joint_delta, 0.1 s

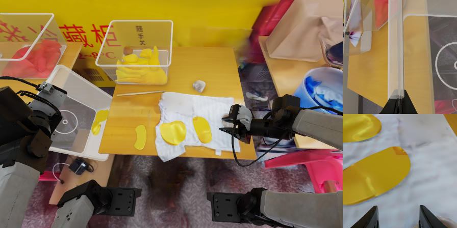R joints -20 92 39 -33 -53 -92, 267 -182 46, 31 75 -59, 94 -32 9, 38. L joints 28 49 31 -11 -20 59, 238 420 181, 56 68 -46, -2 -55 -83, 3. Camera 58 -4 547, 44 4 -90, 4 -100 -2

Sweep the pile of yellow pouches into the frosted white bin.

R524552458578498550499 L500500500500500500497
